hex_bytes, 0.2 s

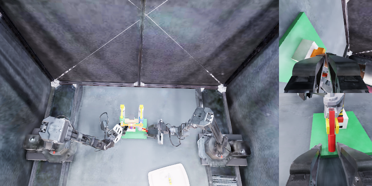R 73 1231 306, -97 26 3, 4 1 100, 25. L -39 1183 333, 57 47 67, 30 -88 37, 0. Camera 1256, 2 90 42, 100 -3 0

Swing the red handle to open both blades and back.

8088027B87FD7D97ED8F6800800800800800800FFF
